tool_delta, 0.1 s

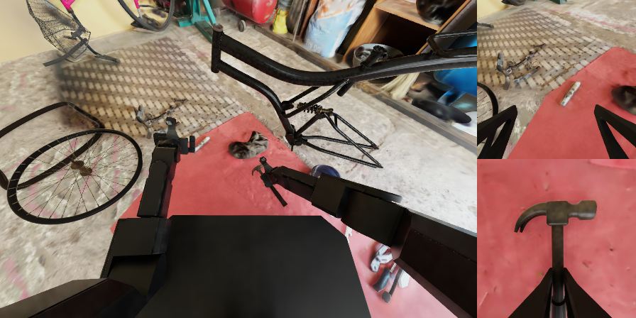R 146 749 306, -17 94 28, 86 0 52, 14. L -248 507 393, -10 51 85, 99 16 2, 99. Base. Camera 770, 0 87 49, 100 0 0

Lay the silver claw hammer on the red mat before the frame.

R501502501499500500486 L500500500 B500500500
